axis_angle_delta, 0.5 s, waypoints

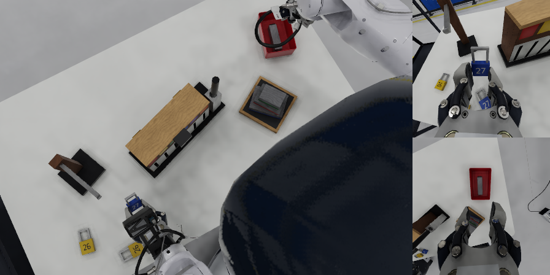R 529 -348 207, 32 -13 -94, -40 -92 -1, 42. L 358 209 96, 92 10 -38, 3 -98 -18, 32. Camera 260 71 1023, 16 -10 -98, -54 -84 0

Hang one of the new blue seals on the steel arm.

right position: 0.0 0.0 0.0; rotation: -0.65 -0.70 0.29 0.1; gripper: 4.2
left position: 2.0 2.8 1.3; rotation: -0.20 -0.84 0.51 19.2; gripper: 0.0
